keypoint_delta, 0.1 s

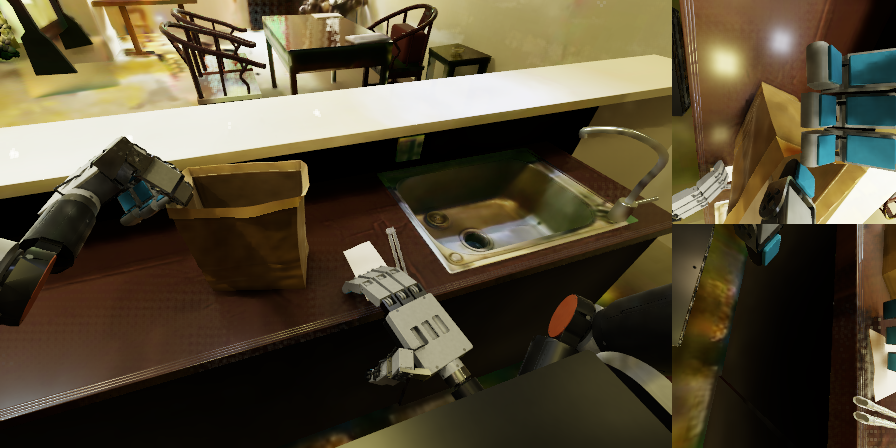R 78 610 317, -27 95 14, -8 12 -99, 142, tips -101 -34 149, -163 -199 128, -136 -221 123, -108 -241 119. L -266 343 441, 48 86 15, -71 28 65, 0, tips -103 77 127, -76 78 102, -50 90 94, -25 104 83. Base. Head -18 42. Camera 583, 0 67 74, 100 0 0

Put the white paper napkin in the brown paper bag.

R508491441494510483505492490t500500500i500500500r500500500 L500500500500500500500500500t500500500i500501501m500500499r500500499 B500500500 E500499
